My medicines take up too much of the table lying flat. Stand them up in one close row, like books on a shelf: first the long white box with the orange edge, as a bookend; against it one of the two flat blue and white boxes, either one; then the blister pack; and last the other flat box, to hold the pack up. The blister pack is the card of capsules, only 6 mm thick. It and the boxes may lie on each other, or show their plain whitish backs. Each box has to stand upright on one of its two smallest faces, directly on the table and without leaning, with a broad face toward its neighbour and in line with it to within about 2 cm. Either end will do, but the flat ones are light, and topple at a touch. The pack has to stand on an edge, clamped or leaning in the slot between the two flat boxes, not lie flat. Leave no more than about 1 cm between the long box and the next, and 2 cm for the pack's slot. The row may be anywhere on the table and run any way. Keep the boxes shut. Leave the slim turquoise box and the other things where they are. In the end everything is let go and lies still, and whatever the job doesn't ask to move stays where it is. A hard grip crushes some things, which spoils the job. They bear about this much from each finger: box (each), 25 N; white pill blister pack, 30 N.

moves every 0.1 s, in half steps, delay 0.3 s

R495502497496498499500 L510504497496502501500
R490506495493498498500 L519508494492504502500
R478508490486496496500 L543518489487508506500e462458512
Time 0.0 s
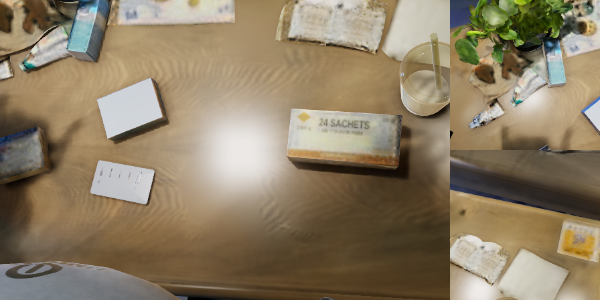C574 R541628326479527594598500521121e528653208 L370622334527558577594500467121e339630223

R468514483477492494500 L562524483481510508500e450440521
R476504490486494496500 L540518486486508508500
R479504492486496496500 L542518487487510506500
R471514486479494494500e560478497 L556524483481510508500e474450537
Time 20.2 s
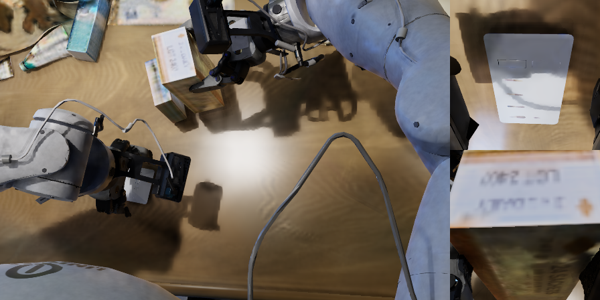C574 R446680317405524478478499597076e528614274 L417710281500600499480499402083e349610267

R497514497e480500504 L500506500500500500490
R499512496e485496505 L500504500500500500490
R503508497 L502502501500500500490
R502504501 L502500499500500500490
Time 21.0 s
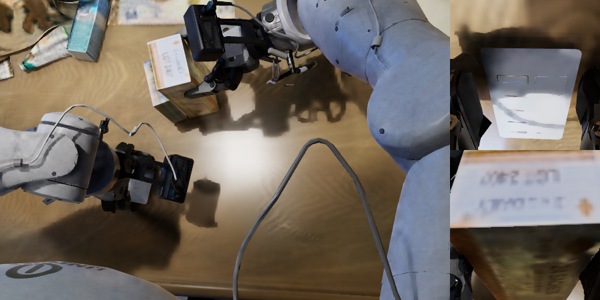C574 R443684316405524479478499597076e524615275 L417714281500600499480499402063e350611267

R502502499498500501517 L499500498500500500490
R504502501 L498500499500500500495
R501504498 L498500499500500500495
R499504496 L498500499500500500495
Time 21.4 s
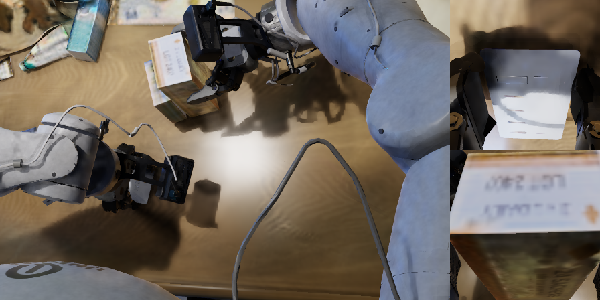C574 R443684316405524479478499597098e524615275 L417714281500600500479500402056e350611267

L498500499500500500505
hold
hold
R507496502 L500496500499500496500
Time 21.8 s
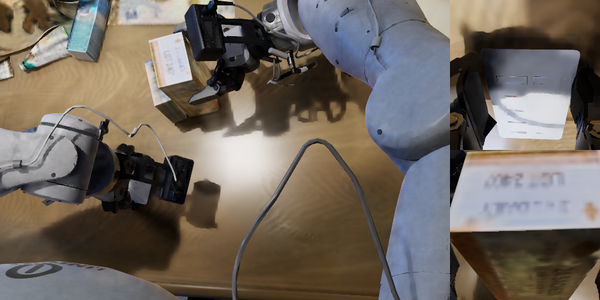C574 R444684316405524479478500598100e523616275 L417714281500600499479499402056e350611267

R514494504 L501490502498498492500
R534486509501502498500 L501478510497496484500
R548478513 L504466520497494476500
R558464518503502495500 L503460532497490470500
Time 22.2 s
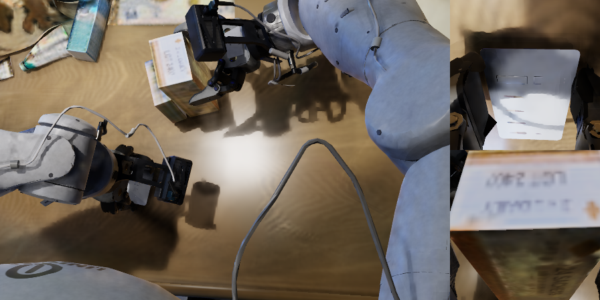C574 R444684316405523478478500597100e524615275 L416714280502600498480499402056e348610266

R560458518502500493500 L504456541496488466500
R553454515502500493500e540440509 L502458549496488466500
R541458513503500491500e530440510 L500462556498486467500
R525470507503498491500 L499466559500486466500e472490469
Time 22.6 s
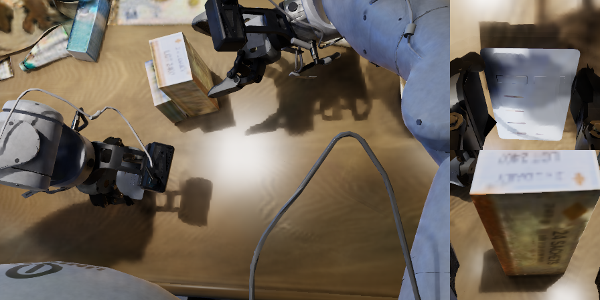C574 R453679318406526479478500598100e531610275 L417708282520598495484498401056e341606262

R514476506503500495500 L499470559500486465500e479496471
R507488502 L500476554500486465500
R505494503 L498478555500486466500
Re488486508 L499480551500488466500
